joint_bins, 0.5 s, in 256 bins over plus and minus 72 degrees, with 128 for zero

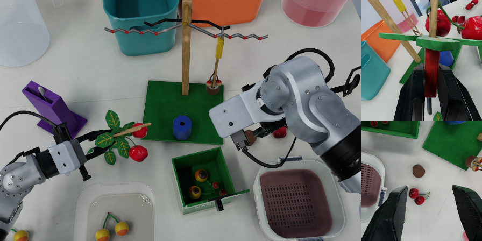R joints -110 -75 85 4 17 14 83, 324 -174 187, 20 10 -97, 92 33 22, 47. L joints -38 56 -35 12 -34 -26 -37, 335 75 138, 43 -89 -13, -81 -32 -49, 12. Camera 80 -32 682, 45 -4 -89, -9 -100 0

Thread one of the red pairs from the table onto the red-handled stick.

138 138 140 156 108 97 121 147 128 128 128 128 128 128 128 0
